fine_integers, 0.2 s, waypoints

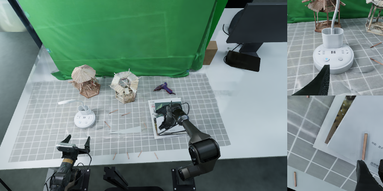R 259 -221 87, 1 0 -100, 55 -84 1, 20. L 176 277 140, 95 -10 -28, -11 -99 -1, 100. Camera -111 -49 1025, 54 -3 -84, -2 -100 2
25868,-22127,8691,30072,8941,72,2017,17648,27729,14009,24675,-1515,18451,9980

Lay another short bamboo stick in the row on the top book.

27012,-21510,6273,30116,8846,45,1997,17651,27728,14021,24671,-1512,18455,9980
